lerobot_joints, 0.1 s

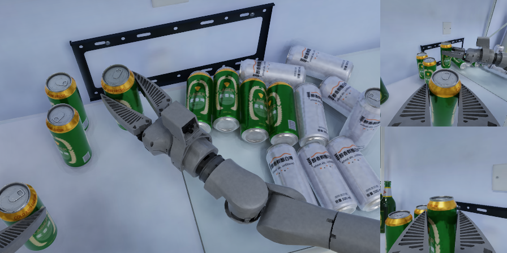R joints -46 -28 -86 -89 40 20 -19, 556 229 181, 64 77 4, 77 -64 6, 69. L joints 155 0 -52 -146 -32 14 -48, 283 345 187, 86 -32 -40, -34 -94 2, 71. Camera 24 36 826, 57 6 -82, 10 -100 0
{"right_j1.pos": -45.6, "right_j2.pos": -28.2, "right_j3.pos": -85.5, "right_j4.pos": -89.4, "right_j5.pos": 39.6, "right_j6.pos": 20.1, "right_j7.pos": -18.6, "right_grip.pos": 58, "left_j1.pos": 155.1, "left_j2.pos": 0.3, "left_j3.pos": -52.0, "left_j4.pos": -145.9, "left_j5.pos": -31.9, "left_j6.pos": 14.3, "left_j7.pos": -47.7, "left_grip.pos": 59}

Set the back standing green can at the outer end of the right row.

{"right_j1.pos": -52.4, "right_j2.pos": -21.5, "right_j3.pos": -79.1, "right_j4.pos": -80.9, "right_j5.pos": 36.9, "right_j6.pos": 21.8, "right_j7.pos": -14.9, "right_grip.pos": 24, "left_j1.pos": 155.1, "left_j2.pos": 0.3, "left_j3.pos": -52.0, "left_j4.pos": -145.9, "left_j5.pos": -31.9, "left_j6.pos": 14.3, "left_j7.pos": -47.7, "left_grip.pos": 25}
